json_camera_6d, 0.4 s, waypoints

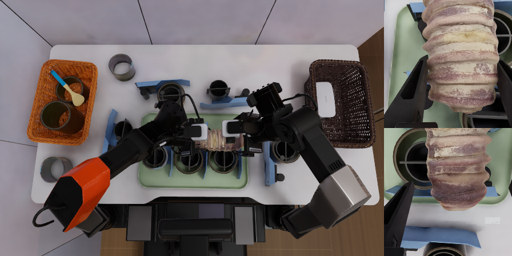R 128 27 695, -43 18 88, 0 -98 20, 90. L 46 36 731, 79 12 60, 0 98 -20, 59. Camera 847, -1 -20 -98
{"right": {"position": [0.128, 0.027, 0.695], "rotation": [-0.902, -0.089, -0.423, 0.002, -0.980, 0.201], "gripper": 0.090}, "left": {"position": [0.046, 0.036, 0.731], "rotation": [0.613, -0.159, -0.774, 0.001, 0.980, -0.200], "gripper": 0.059}}

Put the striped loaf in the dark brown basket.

{"right": {"position": [0.121, 0.033, 0.722], "rotation": [-0.902, -0.089, -0.424, 0.004, -0.981, 0.196], "gripper": 0.091}, "left": {"position": [0.046, 0.036, 0.731], "rotation": [0.612, -0.158, -0.775, 0.001, 0.980, -0.199], "gripper": 0.018}}
